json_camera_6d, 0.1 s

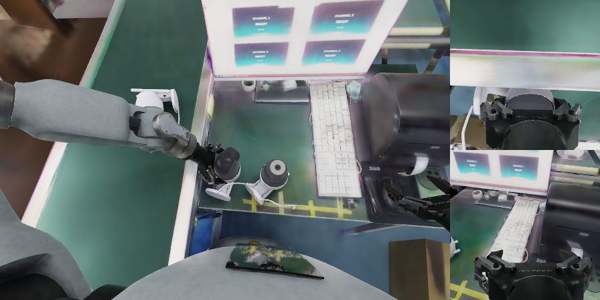R 441 71 571, -5 -48 88, 98 -18 -4, 102. L 7 66 756, 60 39 70, 10 -90 42, 86. Camera 772, -10 -41 -91
{"right": {"position": [0.441, 0.071, 0.571], "rotation": [-0.177, -0.858, -0.482, 0.983, -0.180, -0.040], "gripper": 0.102}, "left": {"position": [0.007, 0.066, 0.756], "rotation": [-0.791, 0.180, 0.585, 0.101, -0.904, 0.416], "gripper": 0.086}}

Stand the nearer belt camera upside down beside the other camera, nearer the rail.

{"right": {"position": [0.441, 0.071, 0.571], "rotation": [-0.177, -0.858, -0.482, 0.983, -0.180, -0.040], "gripper": 0.102}, "left": {"position": [0.011, 0.069, 0.772], "rotation": [-0.788, 0.179, 0.589, 0.099, -0.908, 0.407], "gripper": 0.045}}
